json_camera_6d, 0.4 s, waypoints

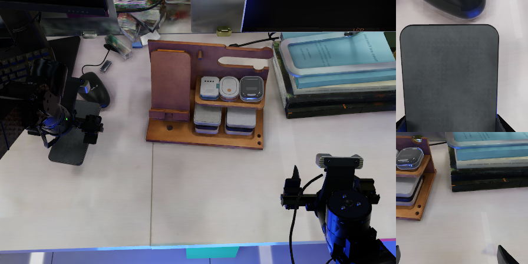R 233 76 782, 0 -58 81, 100 0 1, 86. L -276 -1 904, 4 22 98, 99 15 -8, 77. Camera 854, 1 -49 -87
{"right": {"position": [0.233, 0.076, 0.782], "rotation": [0.007, -0.812, -0.583, 1.000, 0.003, 0.007], "gripper": 0.086}, "left": {"position": [-0.276, -0.001, 0.904], "rotation": [0.166, -0.964, 0.206, 0.985, 0.153, -0.076], "gripper": 0.077}}

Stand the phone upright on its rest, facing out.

{"right": {"position": [0.233, 0.076, 0.782], "rotation": [0.006, -0.812, -0.583, 1.000, 0.003, 0.006], "gripper": 0.088}, "left": {"position": [-0.190, -0.054, 0.871], "rotation": [0.098, -0.966, -0.238, 0.993, 0.110, -0.039], "gripper": 0.057}}
